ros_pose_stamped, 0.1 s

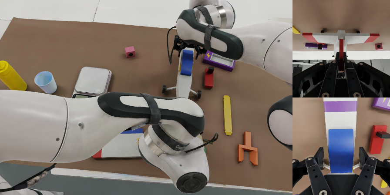R 635 -131 128, 0 0 -100, -9 -100 0, 73. L 348 -109 154, 81 -4 -59, 5 100 0, 9. Camera -4 8 856, 49 3 -87, 9 -100 2
right_pose: {position: {x: 0.6352, y: -0.1308, z: 0.1284}, orientation: {x: -0.999, y: 0.045, z: 0.001, w: 0.001}}
right_gripper: {position: 0.0726}
left_pose: {position: {x: 0.3484, y: -0.1091, z: 0.1538}, orientation: {x: 0.023, y: 0.891, z: -0.012, w: 0.453}}
left_gripper: {position: 0.0094}

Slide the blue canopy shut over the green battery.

right_pose: {position: {x: 0.6324, y: -0.1318, z: 0.1299}, orientation: {x: -0.999, y: 0.047, z: 0.003, w: 0.001}}
right_gripper: {position: 0.0725}
left_pose: {position: {x: 0.3484, y: -0.1086, z: 0.1537}, orientation: {x: 0.023, y: 0.891, z: -0.011, w: 0.454}}
left_gripper: {position: 0.0000}
